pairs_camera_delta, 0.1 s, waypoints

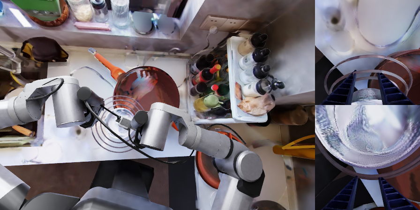R -69 129 712, -31 24 92, 38 -85 35, 45. L -245 42 690, -10 16 98, 40 -89 19, 46. Camera 910, 18 -13 -97

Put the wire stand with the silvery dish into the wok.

R: position x=-10 y=-13 z=-6 rotation rx=+1.7 ry=-3.0 rz=+1.0 grip=-1 | L: position x=+17 y=+4 z=+2 rotation rx=-1.5 ry=+2.2 rz=+0.3 grip=-1
